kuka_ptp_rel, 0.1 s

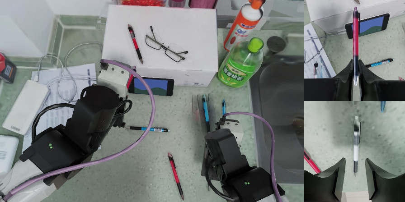R joints 27 87 52 -35 11 27, 272 -190 54, 39 -2 -92, -5 -100 0, 36. L joints -35 95 76 -18 -16 -11, 405 80 187, 79 -20 -58, -25 -97 -1, 8. Camera 220 -15 760, 31 2 -95, 8 -100 0

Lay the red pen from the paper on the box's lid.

R: GRIP(36.5)
L: PTP_REL {A1 0.37, A2 3.04, A3 4.62, A4 -2.15, A5 -2.00, A6 -1.87}
L: GRIP(0.0)
